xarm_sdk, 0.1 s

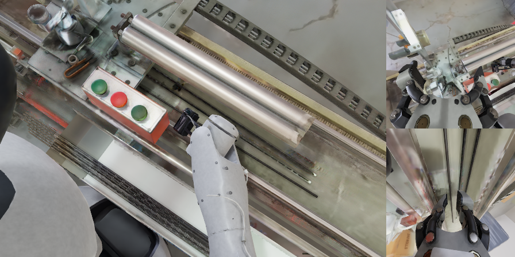R 449 -85 52, 34 6 -94, 93 11 34, 21. L 456 348 408, 77 -23 -59, -26 -97 3, 121. Camera 186 -206 1052, 22 20 -96, 67 -74 0
right.set_servo_cartesian([449.2, -85.0, 51.7, 160.1, -1.1, 97.3])
right.set_gripper_position(148)
left.set_servo_cartesian([455.9, 347.8, 407.6, 176.9, -53.6, -12.4])
left.set_gripper_position(850)

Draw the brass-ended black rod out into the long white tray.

right.set_servo_cartesian([452.5, -78.1, 39.7, 161.6, -0.3, 98.3])
right.set_gripper_position(143)
